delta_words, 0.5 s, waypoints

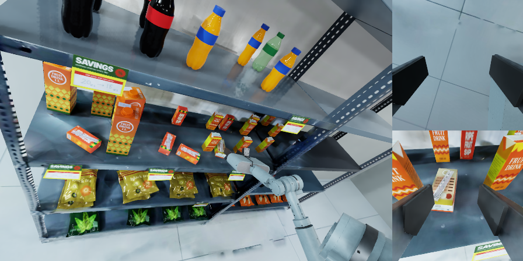R 453 547 574, -9 52 85, 99 -1 11, 61. L -355 974 -266, -16 97 18, 82 3 57, 88. Base. Head -42 52. Camera 614, 30 62 73, 90 -43 0

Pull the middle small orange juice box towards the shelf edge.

R left 23 down 6 away 24 tipaway 1 cw 5 close 1 L right 0 close 1
